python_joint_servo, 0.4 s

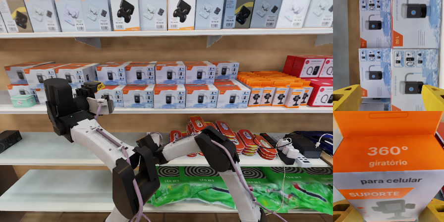R joints 57 121 84 1 52 27, 402 142 40, 93 -1 -37, 0 -100 5, 49. L joints 56 62 73 1 80 78, 263 325 383, 91 -41 3, 3 -1 -100, 62. Camera -318 74 568, 92 1 -39, 1 -100 0
right.servo_j([0.988, 2.119, 1.466, 0.020, 0.902, 0.470])
right.gripper.move(0.049)
left.servo_j([0.974, 1.082, 1.282, 0.010, 1.401, 1.367])
left.gripper.move(0.062)

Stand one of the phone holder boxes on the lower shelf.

right.servo_j([0.966, 2.145, 1.459, 0.101, 0.884, 0.448])
right.gripper.move(0.039)
left.gripper.move(0.061)
